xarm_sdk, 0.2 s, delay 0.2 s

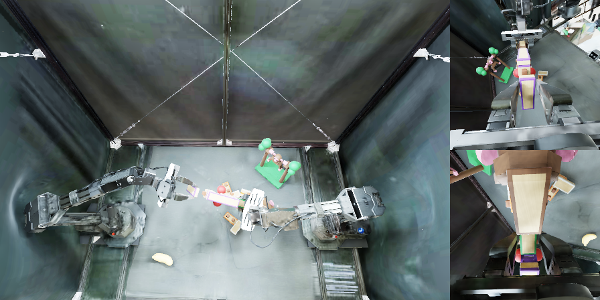R 45 -71 242, 44 25 -86, -88 30 -36, 31. L 58 112 346, -9 -87 -48, -88 30 -38, 30. Camera -223 8 1241, 45 -1 -89, 1 -100 2
right.set_servo_cartesian([44.9, -71.4, 242.4, -157.2, 20.6, -100.6])
right.set_gripper_position(425)
left.set_servo_cartesian([58.0, 112.2, 346.5, -142.1, -52.2, -140.5])
left.set_gripper_position(415)

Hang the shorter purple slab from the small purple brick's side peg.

right.set_servo_cartesian([45.0, -71.4, 242.4, -157.2, 20.6, -100.7])
right.set_gripper_position(0)
left.set_servo_cartesian([56.8, 102.9, 351.7, -140.8, -52.9, -141.5])
left.set_gripper_position(0)
